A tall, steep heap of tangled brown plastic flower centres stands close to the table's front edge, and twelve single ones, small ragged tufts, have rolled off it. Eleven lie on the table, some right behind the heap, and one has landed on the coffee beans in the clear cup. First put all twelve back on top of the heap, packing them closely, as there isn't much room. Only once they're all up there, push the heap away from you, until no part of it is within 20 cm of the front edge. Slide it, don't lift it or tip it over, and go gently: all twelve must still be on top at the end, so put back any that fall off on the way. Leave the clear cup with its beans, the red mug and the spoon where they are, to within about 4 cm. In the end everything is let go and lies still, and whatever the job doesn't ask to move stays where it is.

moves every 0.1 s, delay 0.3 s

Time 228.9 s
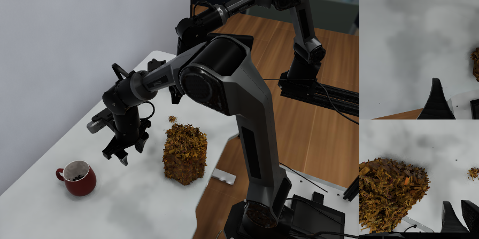C544 R492646418489599495492504600019 L464648364499600502565500576048

R496502538502501502506 L501502536501506502500
R497503539502501502506 L503503538501506502500
R497504545502501501500 L504504544501507502500
R497503538 L504503536501506501500
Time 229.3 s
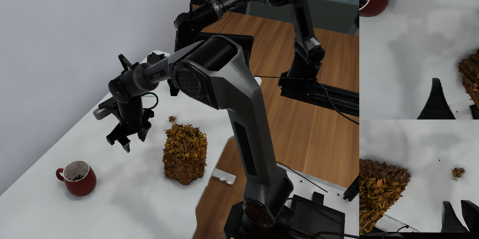C544 R491647430490599496494503600020 L464650376497600503570499571048

R498503539503500501500 L504504535501506501500
R500505541 L505505538501506502500
R500507546503500500500 L507506543501507502500
R500506539 L507504535501506502500
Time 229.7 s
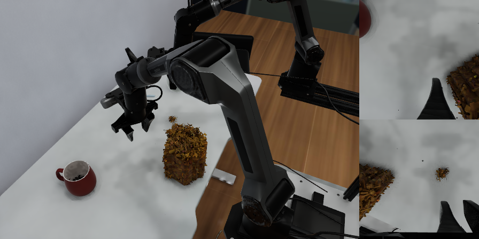C544 R490649442490599497496502600024 L465652388496600505575499566048

R501507539503500500506 L508505534501505502500
R503510541503500499506 L509506536501506502500
R504512546503500499500 L510508542501507502500
R504511539 L509505534501506502500
